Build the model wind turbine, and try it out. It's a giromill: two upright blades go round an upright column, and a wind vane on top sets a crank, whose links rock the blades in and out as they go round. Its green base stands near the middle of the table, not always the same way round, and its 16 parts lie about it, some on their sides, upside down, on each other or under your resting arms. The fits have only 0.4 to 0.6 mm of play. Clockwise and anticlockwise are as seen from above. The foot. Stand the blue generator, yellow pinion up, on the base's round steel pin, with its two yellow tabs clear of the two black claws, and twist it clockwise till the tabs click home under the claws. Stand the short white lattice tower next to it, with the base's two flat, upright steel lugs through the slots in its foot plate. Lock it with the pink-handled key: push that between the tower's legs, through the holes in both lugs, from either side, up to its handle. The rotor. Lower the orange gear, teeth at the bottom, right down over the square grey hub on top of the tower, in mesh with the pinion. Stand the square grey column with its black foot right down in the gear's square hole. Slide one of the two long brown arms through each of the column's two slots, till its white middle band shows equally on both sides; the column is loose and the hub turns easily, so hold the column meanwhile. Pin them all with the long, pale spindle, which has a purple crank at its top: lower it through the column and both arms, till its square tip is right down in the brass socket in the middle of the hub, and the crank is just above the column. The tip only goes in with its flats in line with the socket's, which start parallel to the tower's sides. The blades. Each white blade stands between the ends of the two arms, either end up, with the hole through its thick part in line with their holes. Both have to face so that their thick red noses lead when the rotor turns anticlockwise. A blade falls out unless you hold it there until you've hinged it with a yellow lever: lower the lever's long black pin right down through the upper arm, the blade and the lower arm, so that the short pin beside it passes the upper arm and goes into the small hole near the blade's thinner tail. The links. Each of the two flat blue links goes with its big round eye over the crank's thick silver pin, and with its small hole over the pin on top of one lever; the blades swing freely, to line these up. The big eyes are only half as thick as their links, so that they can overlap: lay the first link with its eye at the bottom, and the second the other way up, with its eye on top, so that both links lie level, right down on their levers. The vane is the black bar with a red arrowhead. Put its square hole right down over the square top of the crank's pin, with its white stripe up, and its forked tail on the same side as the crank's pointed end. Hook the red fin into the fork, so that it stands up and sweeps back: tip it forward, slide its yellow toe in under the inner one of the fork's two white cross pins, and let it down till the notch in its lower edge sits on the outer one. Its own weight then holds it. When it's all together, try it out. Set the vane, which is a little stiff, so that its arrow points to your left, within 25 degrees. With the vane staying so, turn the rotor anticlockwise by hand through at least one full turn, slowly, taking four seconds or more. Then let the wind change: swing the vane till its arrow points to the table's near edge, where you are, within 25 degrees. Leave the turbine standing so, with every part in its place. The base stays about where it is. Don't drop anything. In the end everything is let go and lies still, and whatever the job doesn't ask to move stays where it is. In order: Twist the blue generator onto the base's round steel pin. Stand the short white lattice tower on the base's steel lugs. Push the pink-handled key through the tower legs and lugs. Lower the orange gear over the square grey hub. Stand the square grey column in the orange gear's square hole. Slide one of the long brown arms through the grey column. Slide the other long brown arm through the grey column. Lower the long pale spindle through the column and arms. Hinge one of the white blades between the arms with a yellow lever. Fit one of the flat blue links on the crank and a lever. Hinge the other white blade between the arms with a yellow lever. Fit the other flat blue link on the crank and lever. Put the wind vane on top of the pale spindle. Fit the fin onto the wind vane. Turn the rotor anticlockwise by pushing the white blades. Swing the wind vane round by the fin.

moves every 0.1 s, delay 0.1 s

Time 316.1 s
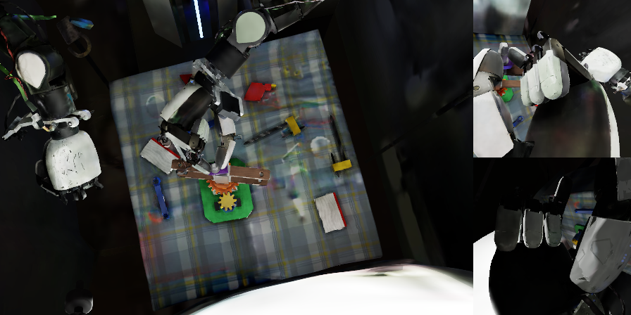C578 R422743298497600508462492592036 L493722294527569432407499463009

L500503500
L500503500
L500502500
L500502501
L500502501
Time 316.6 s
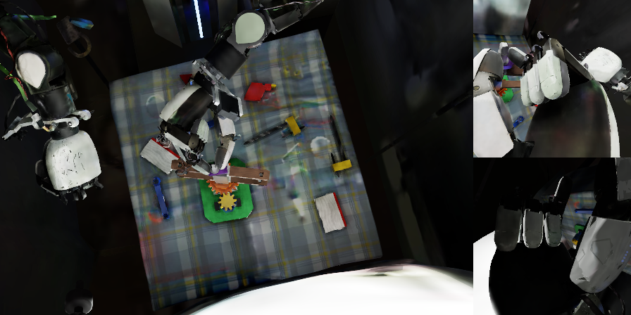C578 R422743298497600508462492592036 L493722294527568432407500463009

L500502501
hold
hold
L500500500
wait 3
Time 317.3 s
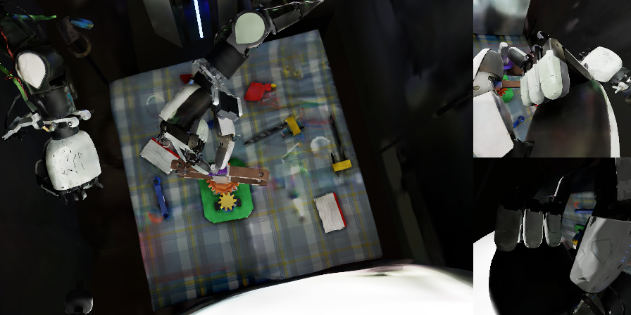C578 R422743298497600508462492592036 L493722294527568432407500463009

L500500500500500500514
L500499500500500500505
L500499500500500500506
L500498500500500500505
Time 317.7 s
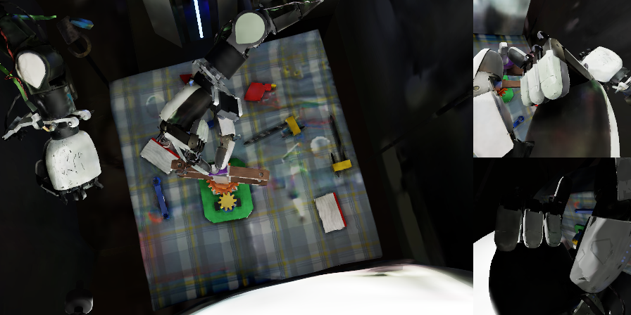C578 R422743298497600508462492592036 L493722294527568432407500463009

L500498500500500500512
L500498500500500500512
L500498500499500500513
L500498500499500500511
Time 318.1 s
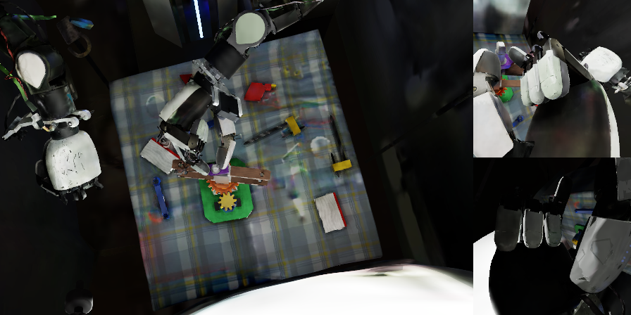C578 R422743298497600508462492592036 L493722294527569433407500463016

L501498500499500499508
L501498499499500499506
L500498499499500500505
L500498499499500500505
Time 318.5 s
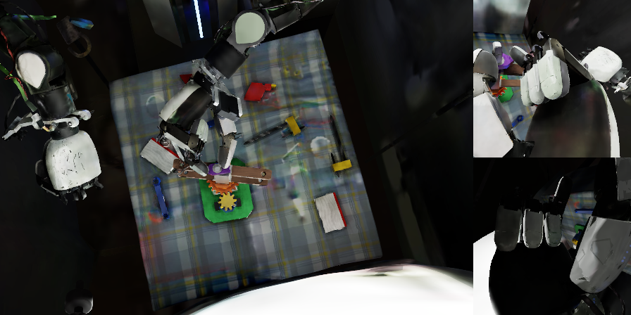C578 R422743298497600508462492592036 L493723294527569433407500463019

L500498499499500500505
L500495501499500500505
L499492503
L497486506
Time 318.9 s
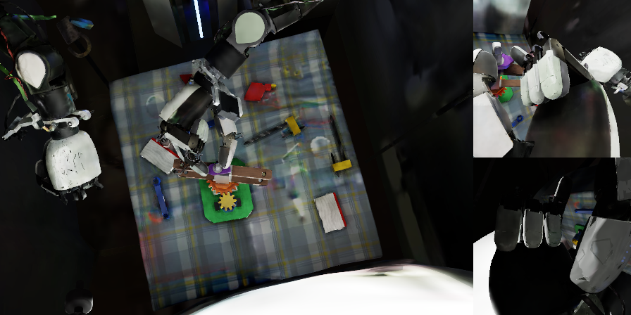C578 R422743298497600508462492592036 L493723295527569433407500462020

L495480507
L495474509
L496472510
L497481507
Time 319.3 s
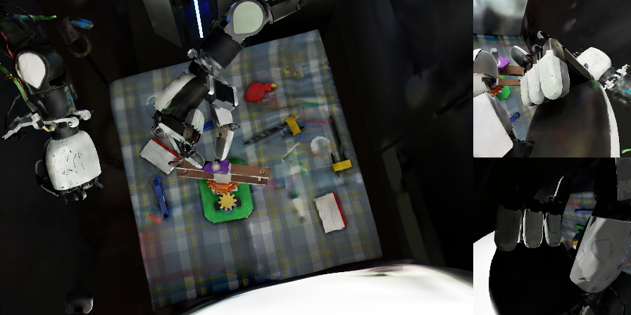C578 R422743298497600508462492592036 L491715298528569433407501462020

L498491503
L500497500
L500497499
L500497499
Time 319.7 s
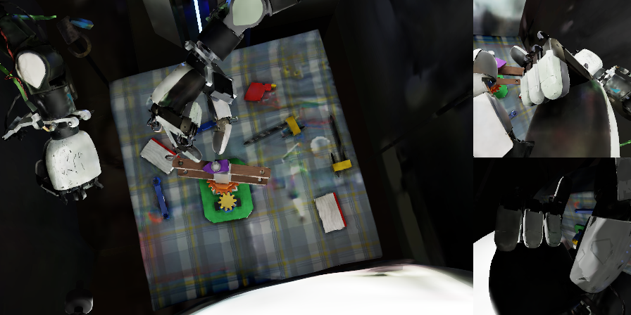C578 R422743298497600508462492592036 L491713299527569433407500462020

L500498500
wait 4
R500489511505500499490 L506494504505496504500
R499479521510499498490 L512489508509491508500
R503483518508501495494 L510489506507493506500
R508500520509503494500 L509494505506494504500
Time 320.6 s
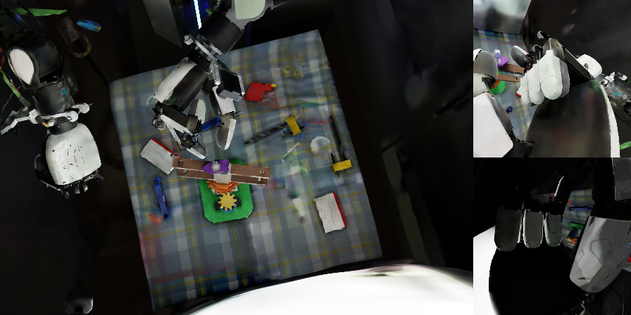C578 R423738303497599515459485590032 L494709300526576440410496456020

R513512526512502497500 L510499507508493506500
R518515529513501497500 L511498507508492507500
R521517527511500497500 L511496507507492506500
R522518526510500497500 L511497507508492506500
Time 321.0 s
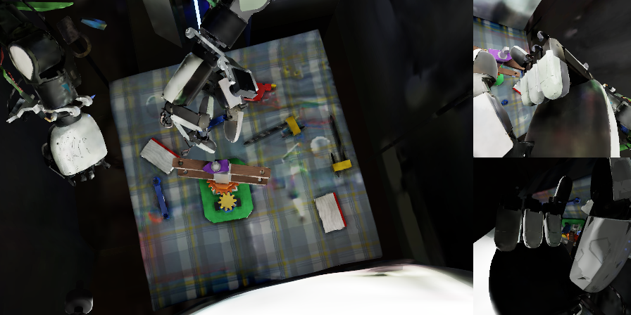C578 R428743313503595530462473588032 L498709303525584451416494446020

R522519526510500498500 L511498507508492507500
R515512516506500499500 L507498504505495504500
R518512515505500498500 L508498504505495504500
R523515517505501497500 L509499506507494506500
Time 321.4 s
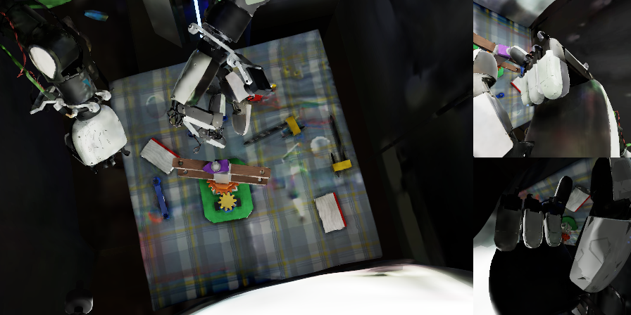C578 R435749320508592540462466586032 L501708305523589461421494439020

R527518520506501496500 L511498507507492507500
R520512513504499498500 L508499504505495504500
R522510509503499497500 L508499504505495503500
R529511509502501495500 L509500506507493506500
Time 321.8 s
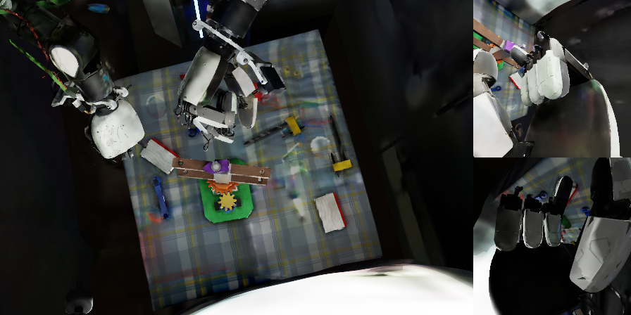C578 R443754326514588545463462585032 L504708308519594470426494433020

R534513511502501494500 L511499506508492507500
R523509508501499497500 L509499503505495504500
R524507505500498497500 L509499503505495504500
R532507503500500494500 L509500505507493506500
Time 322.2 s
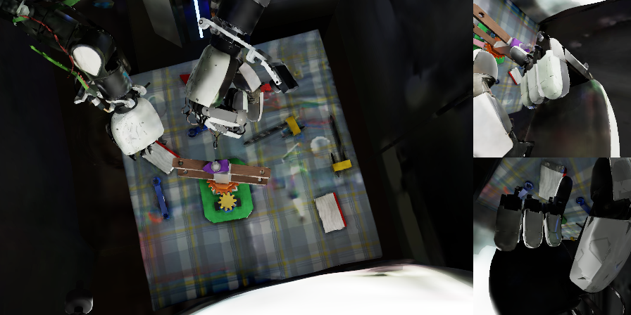C578 R454758329521586546462463585032 L507708310514597480432494427020

R536508503499501493500 L512499506508492507500
R526506503500499495500 L509499503505494504500
R526504501499499496500 L509500504505494504500
R533503499498501493500 L509500506507493505500
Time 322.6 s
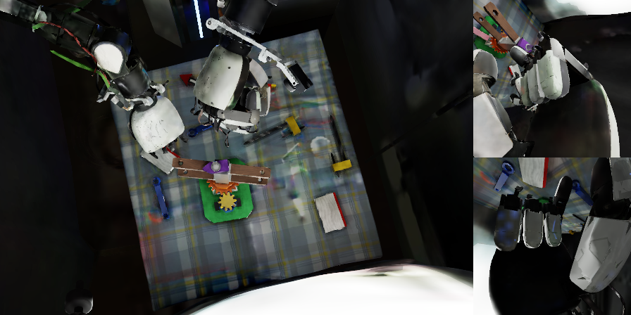C578 R466760330530584546461467586032 L510708312508599489439496421020

R536504496497501493500 L511499506508492507500
R526503500498499496500 L509499503505495504500
R526502499498498495500 L509500504505495504500
R532500496497500493500 L509500506507493506500
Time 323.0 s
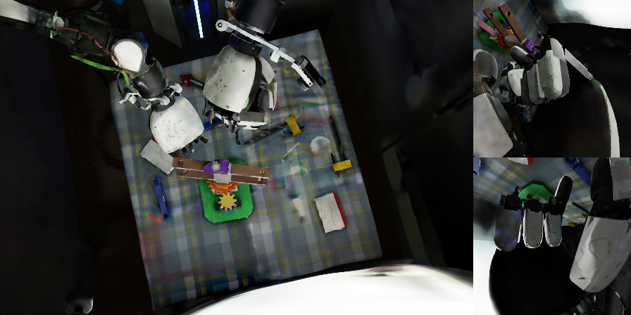C578 R476760329536583543459473587032 L513708314502600497445499416020

R537499494496500492500 L512500506508492507500
R526500498497499495500 L509500503505494504500
R527499498497499495500 L509500504505494505500
R532498495497500492500 L509500506507493506500
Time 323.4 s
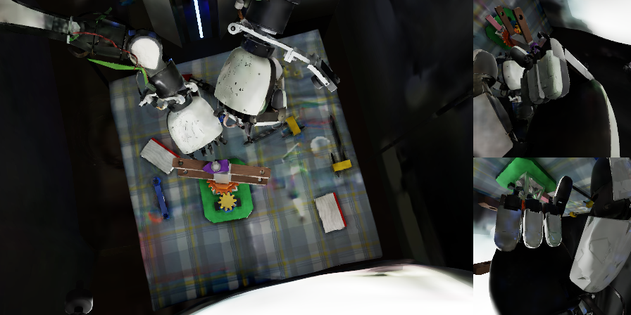C578 R488760328546580539458480589032 L516708316494600506453503412020

R537497492496500491500 L512500506508492507500
R525499497497499495500 L509500503505495504500
R526500498497499495500 L508500504505495505500
R532499496497500493500 L508500506507493506500
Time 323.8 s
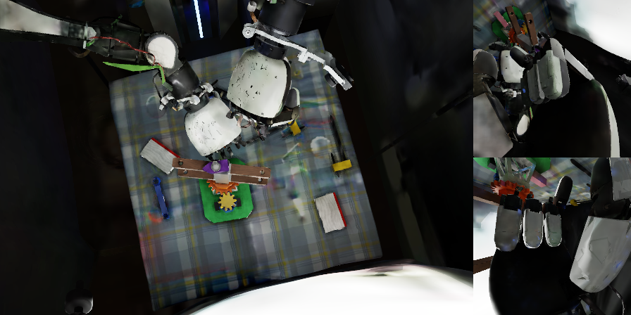C578 R499758325554576536457488590032 L519708318486598514460507409020

R537499493495499492500 L511501507508492507500
R526500497497499495500 L509500504505495504500
R524509498498499496500 L509501504506494505500
R529515496498500495500 L510501506508493506500
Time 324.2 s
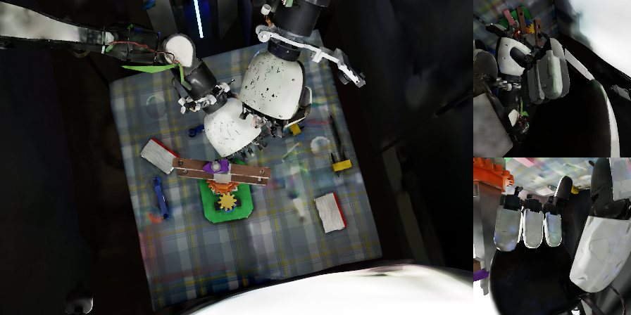C578 R511758324562572533457496590032 L523709320477595521467513406020

R530519493496499496500 L512501506508492507500
R521512499498498498500 L515501508510490508500
R510506502 L516502510512488510500
R504501503 L518502510513487511500
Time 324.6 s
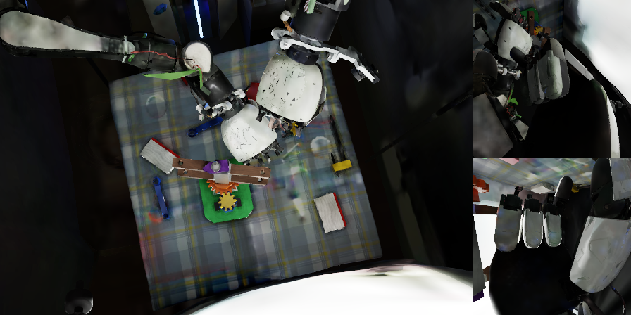C578 R519763322564570531456500590032 L527709323466590528476521405020

L519503510512488510500
L519503510512488510500
L518503511513487511500
L518504511513487511500
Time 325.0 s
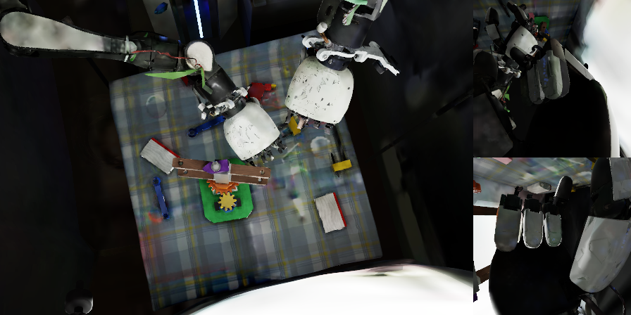C578 R519763323564570532455500589032 L534711328447577536489536407020

L518505511513488511500
L518505510512488510500
L516505509510489509500
L512504507508492507500
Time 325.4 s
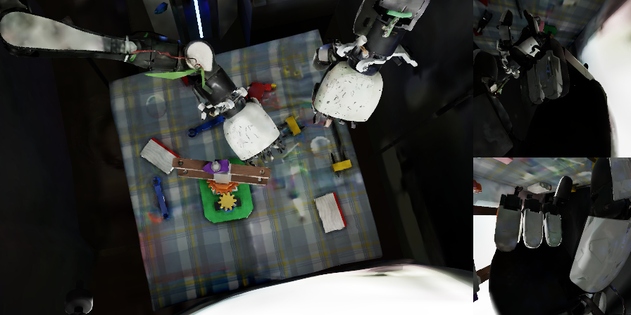C578 R519763323564570532455500589032 L539712331433564537497548412020

L509505505506494505500
L506506504505495504500
L505506504505496504500
L506506504504496504500
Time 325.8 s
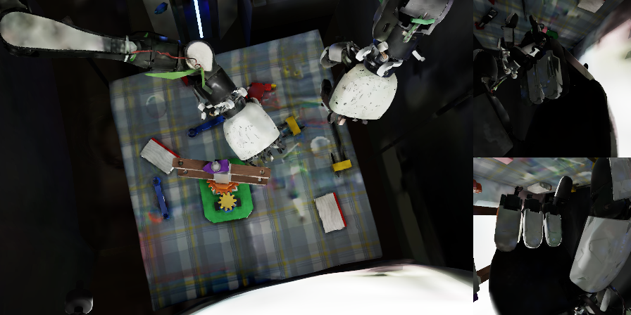C578 R519763323564570532455500589032 L543714333425556537500555416020

L506506503504496503500
L506506503504496503500
L504504502503497503500
L502502501
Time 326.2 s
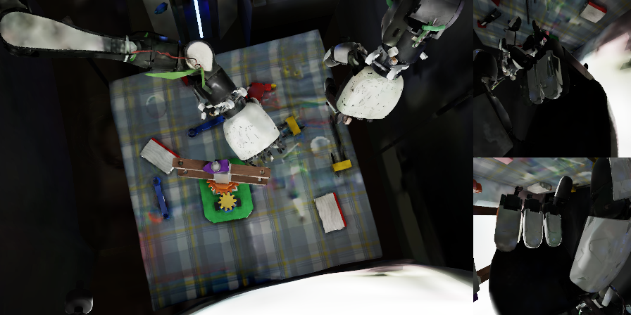C578 R519763323564570532455500589032 L545716335422551536501559419020

hold
hold
hold
R499507500
R499513500
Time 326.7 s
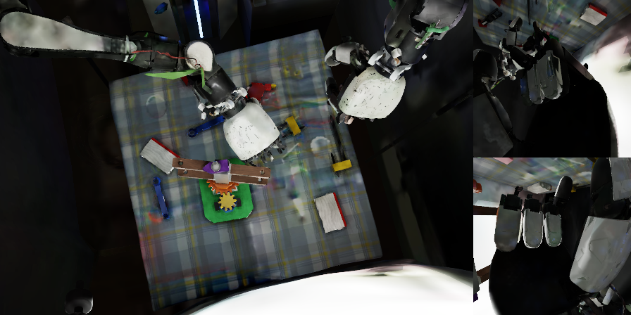C578 R519763322564570531456500590032 L545716335421550535501559419020

R498516501
R499510502
R501507503500498499500
R501507502
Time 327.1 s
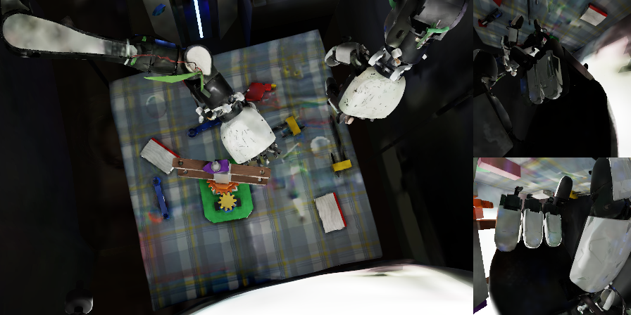C578 R518768322564570531456501590032 L545716335421550535502559419020

R500509501
R500509501
R501508502
R500507503
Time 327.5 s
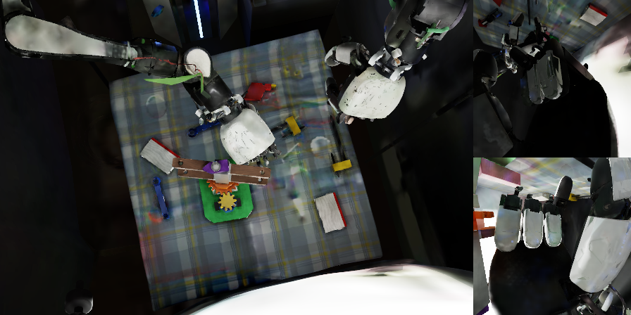C578 R518770322564570531456501590032 L545716335421550535502559419020

R501505502
R501502502
hold
hold
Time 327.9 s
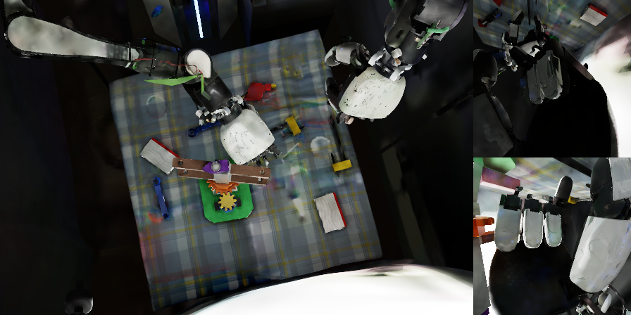C578 R518772322564570531456501590032 L545716335421550535502559419020

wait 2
R501502501
R501503501
R500504501
R500504500
R500503500
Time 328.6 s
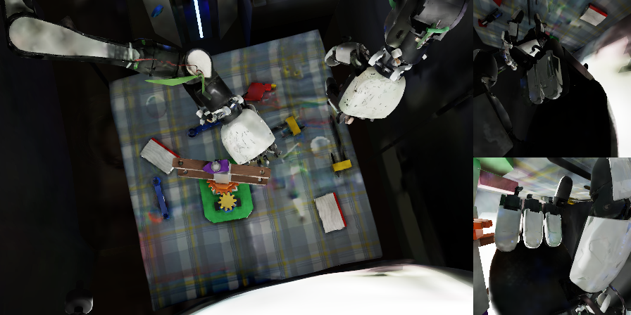C578 R518773322564570531455501589032 L545716335421550535502559419020

R500503500
R500504500
R500500500
hold
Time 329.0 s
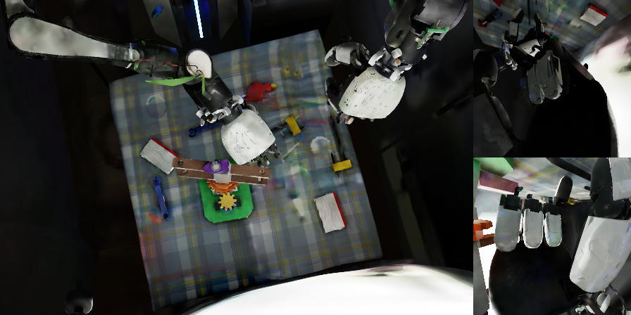C578 R518773322565570531455501589032 L545716335421550535502559419020

hold
hold
R500500500500500500488
R501501500500500500488
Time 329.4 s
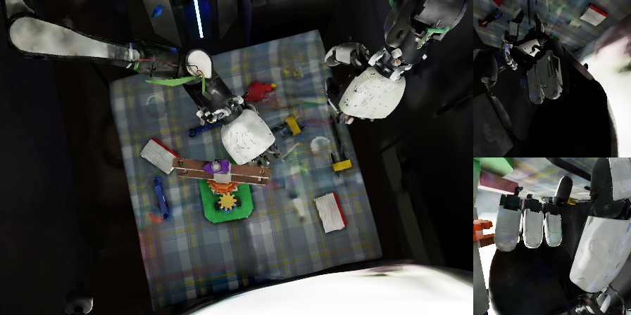C578 R518773322564570531455501589028 L545716335421550535502559419020

R501501500500500500492
hold
hold
hold
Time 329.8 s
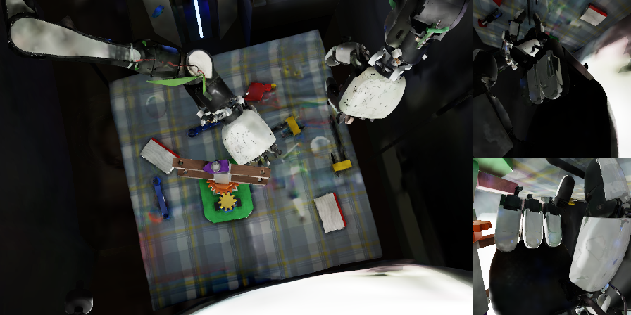C578 R518773322564570531455501589021 L545716335421550535502559419020

hold
R502503501500500500490
R503503501500500500490
R502503501500500500494
R501503501
R500502501
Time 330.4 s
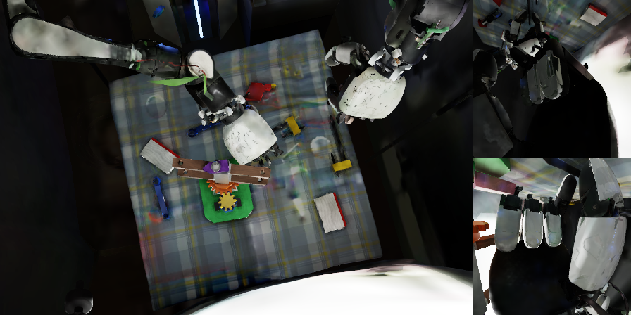C578 R519773322565570531455501589011 L545716335421550535502559419020

R500502502
R500503502
R501503502
R501503502
R501503502
R501503502
R500502501
R497499500500500500491
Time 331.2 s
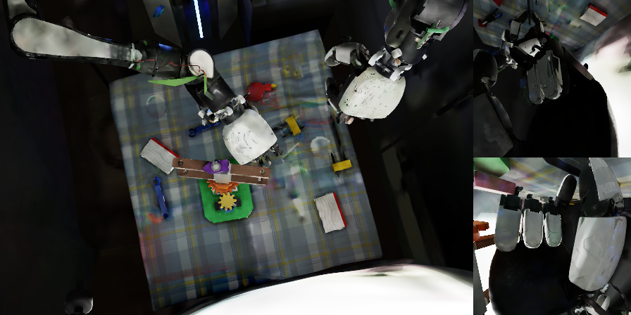C578 R519773322565570531455502589011 L545716335421550535502559419020

R497499499500500500491
R497499499
hold
hold
